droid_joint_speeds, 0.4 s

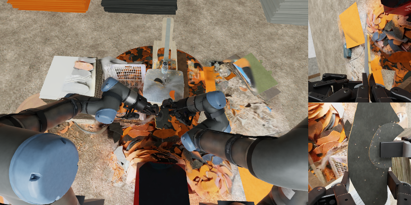R joints -56 -115 -126 5 116 -124, 497 -66 69, 17 64 -75, 20 72 66, 58. L joints -100 -115 -115 -45 41 186, 461 -31 82, -17 -74 -65, 17 63 -76, 3. Camera 113 -15 897, 46 1 -89, 3 -100 0

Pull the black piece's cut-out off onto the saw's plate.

[0.00, 0.00, 0.00, 0.00, 0.00, 0.00, 0.46, -0.01, 0.01, 0.01, -0.03, -0.04, 0.46, 1.00]
